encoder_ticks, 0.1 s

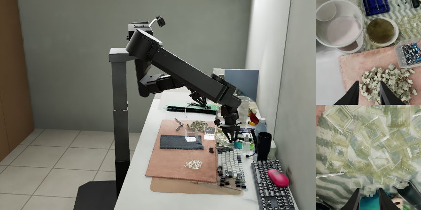R joints -61 20 96 -63 -8 60 36, 573 -155 20, 14 -15 -98, 81 58 3, 22. L joints 6 -18 -36 115 13 17 -74, 468 82 140, 53 -24 -82, -41 -91 0, 24. Torso joints 50. Base. Camera 64 -1755 810, 7 94 -34, 100 -8 0
1359,2277,3142,1329,1959,2726,2456,22,2116,1846,1636,3362,2194,2245,1201,24,50,0,0,2048

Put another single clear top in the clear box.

1359,2277,3142,1329,1964,2726,2451,9,2116,1846,1636,3362,2194,2245,1201,25,50,0,0,2048
